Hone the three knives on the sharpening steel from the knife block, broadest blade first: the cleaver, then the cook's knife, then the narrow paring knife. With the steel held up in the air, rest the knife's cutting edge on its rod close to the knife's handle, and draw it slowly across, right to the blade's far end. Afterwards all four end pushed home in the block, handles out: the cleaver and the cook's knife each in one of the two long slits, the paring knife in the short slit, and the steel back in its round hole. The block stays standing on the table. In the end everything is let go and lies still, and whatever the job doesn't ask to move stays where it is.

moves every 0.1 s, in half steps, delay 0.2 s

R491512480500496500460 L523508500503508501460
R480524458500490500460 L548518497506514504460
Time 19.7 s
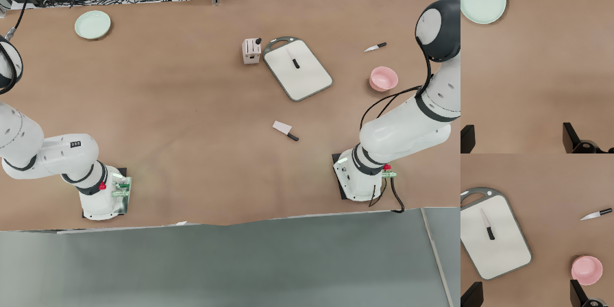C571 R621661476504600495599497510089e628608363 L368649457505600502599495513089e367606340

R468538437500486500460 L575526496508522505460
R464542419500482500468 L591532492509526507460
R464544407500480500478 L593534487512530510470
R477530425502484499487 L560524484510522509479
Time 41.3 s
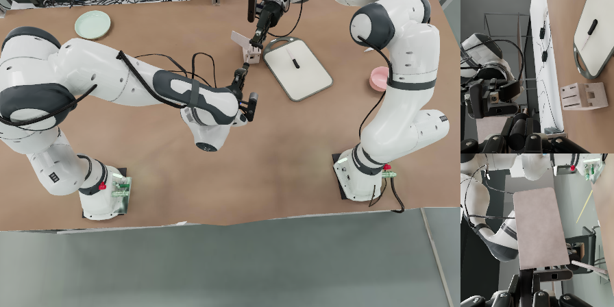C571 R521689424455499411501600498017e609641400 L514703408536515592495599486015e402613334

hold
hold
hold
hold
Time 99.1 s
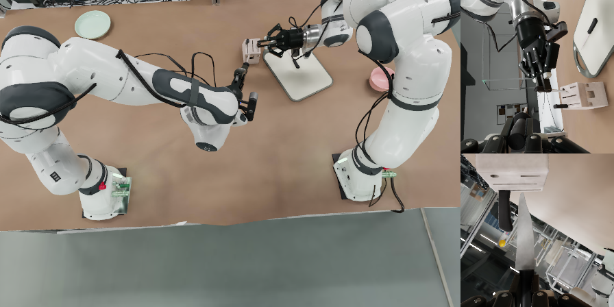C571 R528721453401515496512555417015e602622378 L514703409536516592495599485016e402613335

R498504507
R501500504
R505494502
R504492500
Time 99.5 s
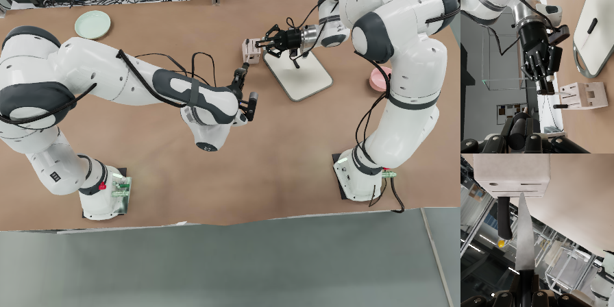C571 R527723454401515495512555417015e601623379 L514703409536516592495599485016e402613335

R504492499
R503494497
R500494496
R500494494
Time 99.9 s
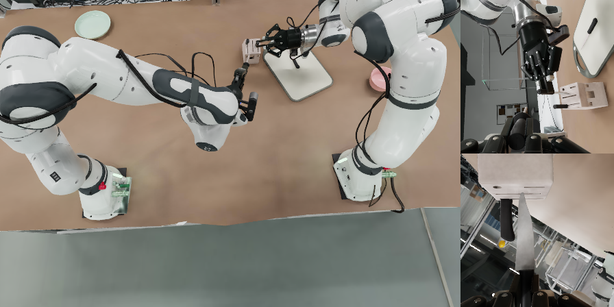C571 R528723454401515496512555417015e601623379 L514703409536516592495599485016e402613335

R500494496
R500494496
R502494495
R503494497
R503496497
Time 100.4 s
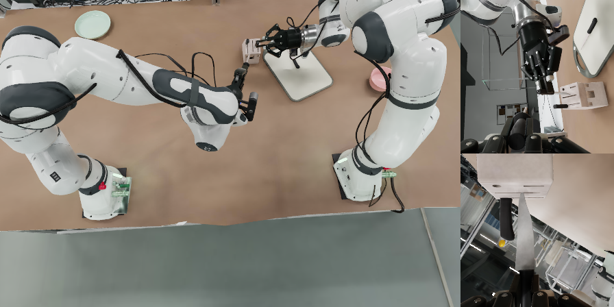C571 R527722454401515495512555417015e601623379 L514703409536516592494599485016e402613335

R503496497
R502498495
R502500495
R502502495
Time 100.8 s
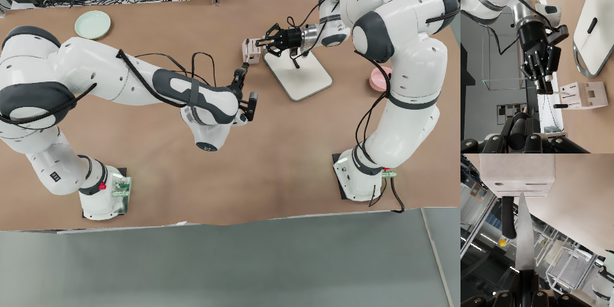C571 R527722454401514496512555417015e601623379 L514703409536516592494599485015e402613335

R500502496
hold
hold
hold
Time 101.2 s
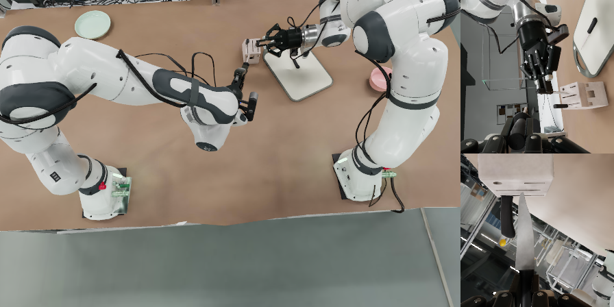C571 R528722454401514496511555417015e602623379 L514703409536516592494599485016e402613335

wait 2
R498504501
R496504501
R494506502
R494508502
R493508505
R494510507
R492510507
R493512509
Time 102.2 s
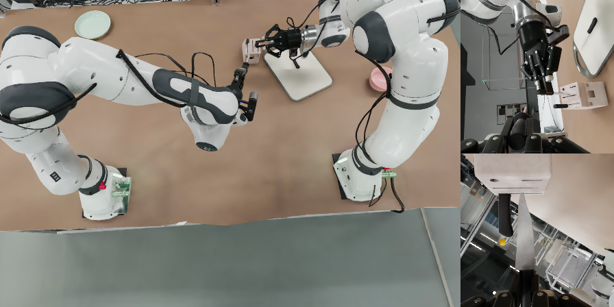C571 R527722453401514495512555417015e602623379 L514703409536516592494599485016e402613335

R493512511
R494514513
R495514515
R495514515
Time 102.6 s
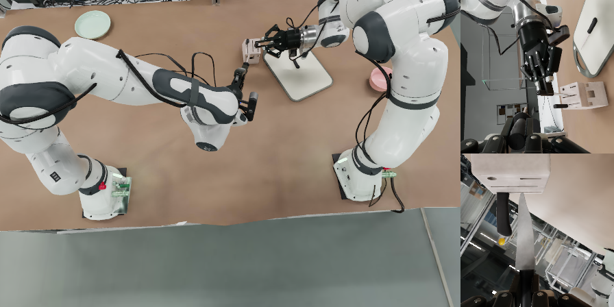C571 R526722453401514495512555417015e601623379 L514703409536516592494599485016e402613335

R495514515
R495514515
R495514515
R495514515
R495512515
R496510512
R497506510
R500502504
hold
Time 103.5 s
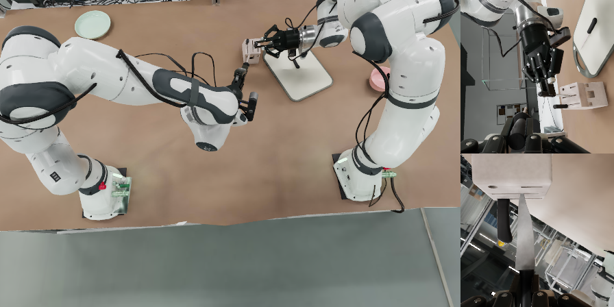C571 R526724454401515495512555417015e600624380 L514703409536516592494599485016e402613335

hold
R502496499
R501496497
R501496497
R499496498
R499496498
R499496498
R501496497
R500500500
R501504502
R502510506
R501518508
R502524510
R500530513
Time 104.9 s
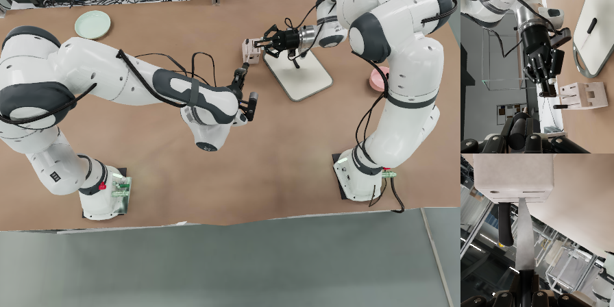C571 R526724455401514496512555417015e600625381 L514703409536516592494599485016e402613335

R499536515
R498540518499498498490
R497544520
R496546523
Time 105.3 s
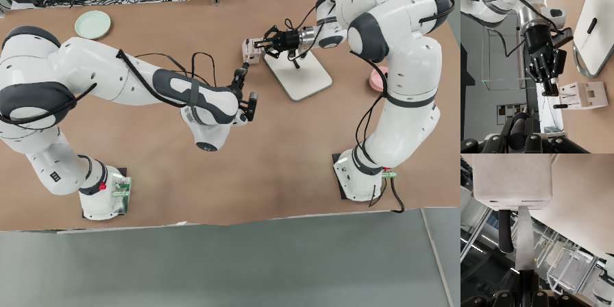C571 R526727456401515496511555417015e599626382 L514703409536516592494599485015e402613335

R497548527
R497546527
R497538520
R496534518
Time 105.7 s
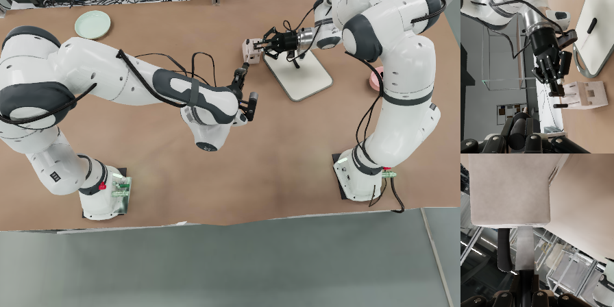C571 R526732459401516497512554417015e598630385 L514703409536516592494599485015e402613335

R497530514
R497526514
R498522511
R498522511501496504490
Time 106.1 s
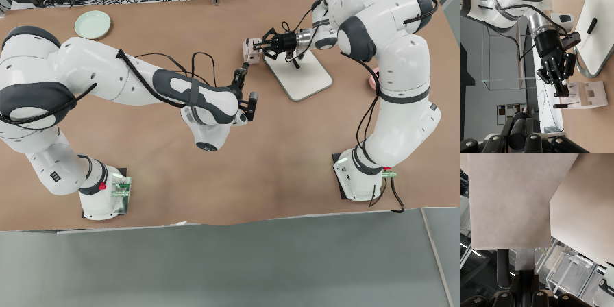C571 R526736462401517497512554417015e597633388 L514703409536516592494599485015e402613335

R498522511501496504490
R498520507500496504490
R498518505500496504490
R499516503500496504490
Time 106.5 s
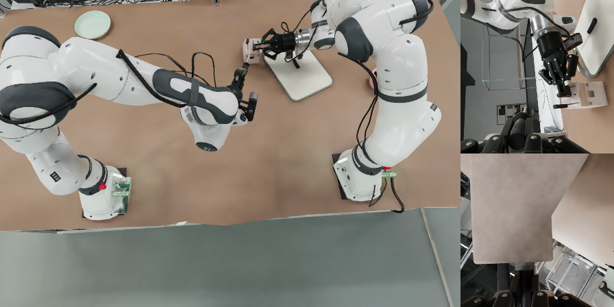C571 R526738463401517497512554417015e596635389 L514703409536516592494599485015e402613335

R499512503
R498508501
R498506501
R499504498
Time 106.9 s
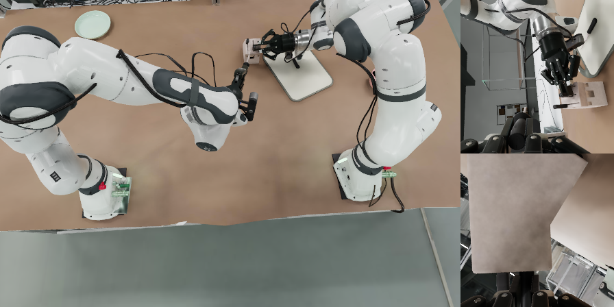C571 R526739464401517497512554417015e596636390 L514703409536516592494599485015e402613335

R499504498
R500506500
R500506500
R500504500
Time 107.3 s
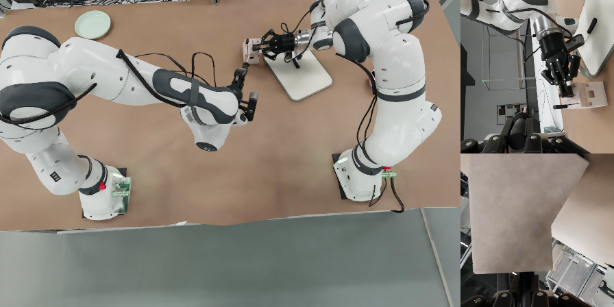C571 R526739464401515496512554417015e596637391 L514703409536516592494599485015e402613335

hold
hold
hold
hold
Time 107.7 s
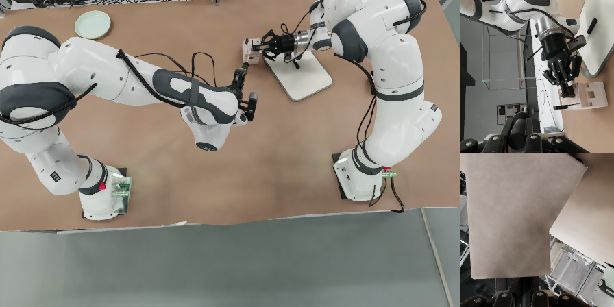C571 R525740464401515495512554417015e595638392 L514703409536516592494599485015e402613335

R502498499499500498530
R502498499499500498530
R502498499499500498529
R499498498499500498520
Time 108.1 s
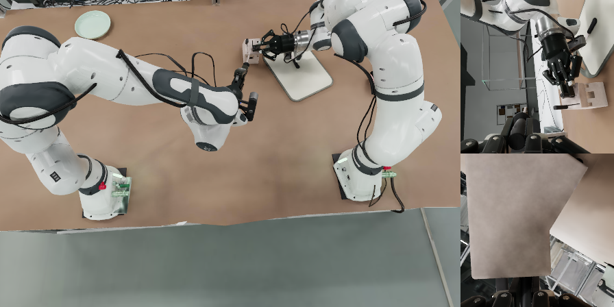C571 R525740464401515495512555417025e595638392 L514703409536516592494599485015e402613335

R499498498500500500511
hold
hold
hold
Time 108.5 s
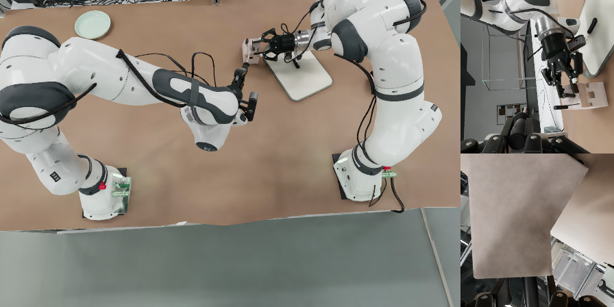C571 R526740464401515495512555417045e596638392 L514703409536516592494599485015e402613335

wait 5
R512494498
R524488495
R541480491504496494500
R557472486507492489500
R569466479516484479500
R575460477522480473500
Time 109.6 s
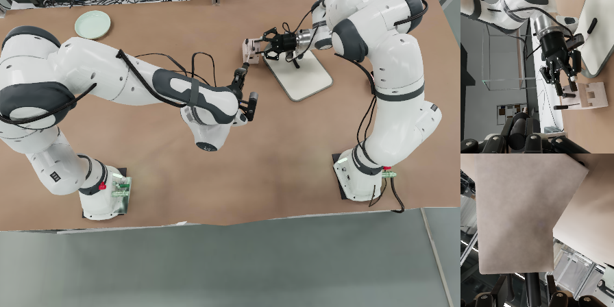C571 R529739465402517494514555418045e597636391 L514703409536516592494599485015e402613335

R575460477527476469500
R573464479531474463500
R572468480532474460500
R570470483532474460500
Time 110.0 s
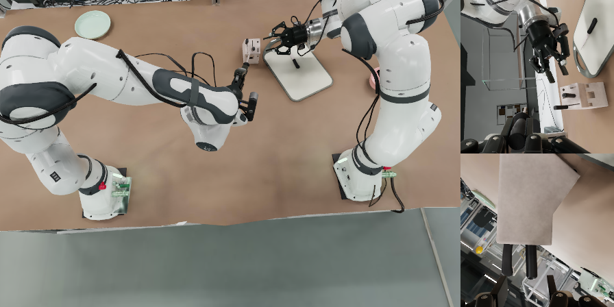C571 R540733463406530486531561427045e600630387 L514703409536516592494599485015e402613335

R571472485533474462500
R572472486535472462500
R576476491535472462500
R576478493535472462500
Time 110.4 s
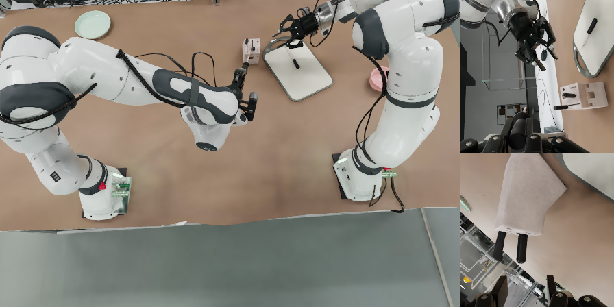C571 R551727462416550480552563442045e604623380 L514703409536516592494599485015e402613335

R578484499535472462500
R579490501535472462500
R578506503535470462500
R575518507533470462500
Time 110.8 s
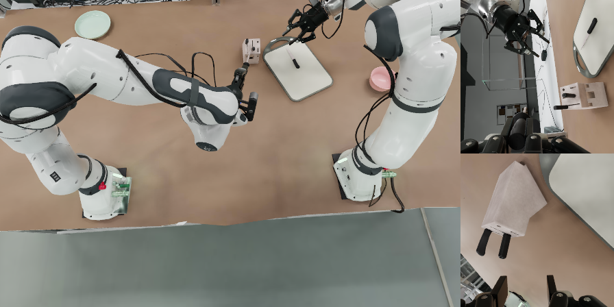C571 R562724462430569479570559460045e607617374 L514703409536516592494599485015e402613335

R566540506533470462500
R560556506533470462500
R546570504535468462500
R537576503535468462500
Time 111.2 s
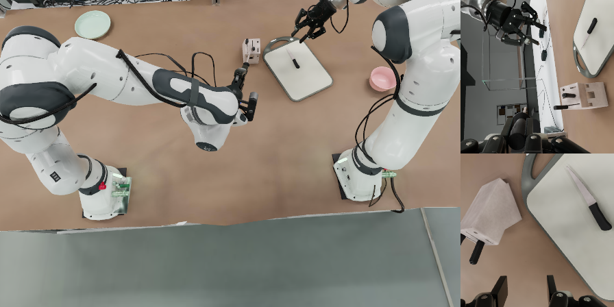C571 R572727463447583483585549479045e608615370 L514703409536516592494599485015e402613335

R529578502533468462500
R525580504533468462500
R523582504533468462500
R521580505531468463500
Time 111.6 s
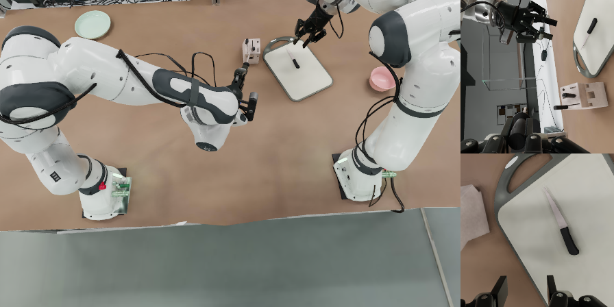C571 R576738464466594491594534498045e605615368 L514703409536516592494599485015e402613335

R517564505524474472500
R513558506520476473500
R512550510519480476500
R513544512520480478500
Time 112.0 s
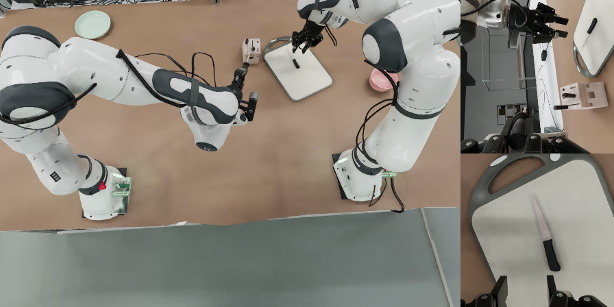C571 R578748463481598499597519512045e601616367 L514703409536516592494599485015e402613335

R510540511517482481500
R509534507513484484500
R509530507512486485500
R508526510510486486500
